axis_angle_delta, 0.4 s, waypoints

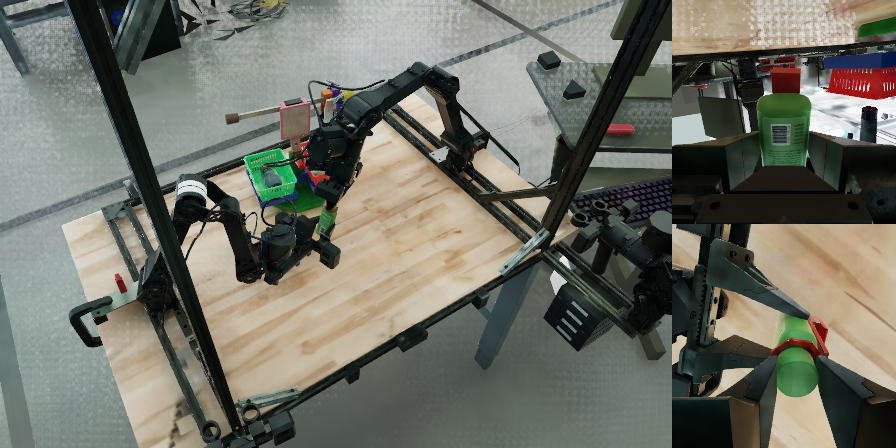R -51 11 154, -4 33 -94, 58 -76 -29, 22. L -55 33 99, 35 -94 -6, 94 34 8, 38. Camera -791 462 1036, 57 -36 -74, -53 -85 0

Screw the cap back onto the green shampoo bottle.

right position: 0.0 0.0 -0.1; rotation: -0.04 0.35 -0.94 28.5; gripper: 0.0
left position: 0.0 0.0 0.1; rotation: 0.86 -0.27 -0.43 0.3; gripper: 0.0
